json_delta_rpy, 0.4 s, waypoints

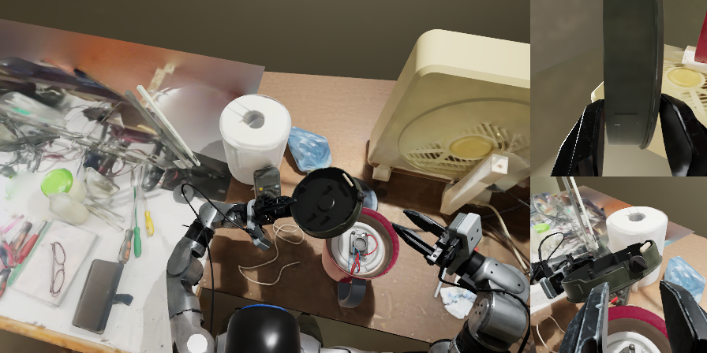R 247 -230 348, 64 75 -17, 73 -67 -13, 30. L 316 -47 220, 1 -86 52, -7 -52 -85, 30. Camera 41 2 937, 43 3 -90, 5 -100 0

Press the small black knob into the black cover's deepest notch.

{"right": {"position": {"x": 13.4, "y": -48.2, "z": -18.1}, "rotation": {"roll": -11.9, "pitch": -2.7, "yaw": -10.9}, "grip": 0.38}, "left": {"position": {"x": 47.7, "y": 21.1, "z": -4.9}, "rotation": {"roll": 13.4, "pitch": 1.3, "yaw": 10.9}, "grip": 0.00}}
